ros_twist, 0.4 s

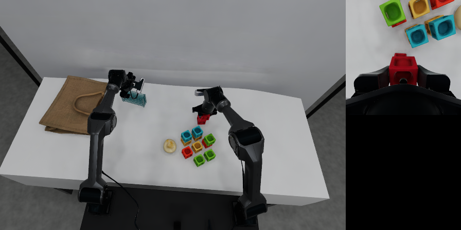R 437 -138 169, 12 2 -99, -18 98 0, 44. L 596 277 129, 38 -8 -92, 90 -21 38, 77. Camera -121 2 1101, 50 2 -86, 7 -100 2

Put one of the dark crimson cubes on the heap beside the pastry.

right_twist: {linear: {x: -0.139, y: 0.019, z: -0.021}, angular: {x: 0.00, y: -0.01, z: 0.37}}
right_gripper: {position: 0.028}
left_twist: {linear: {x: 0.000, y: 0.000, z: 0.000}, angular: {x: 0.00, y: 0.00, z: 0.00}}
left_gripper: {position: 0.078}
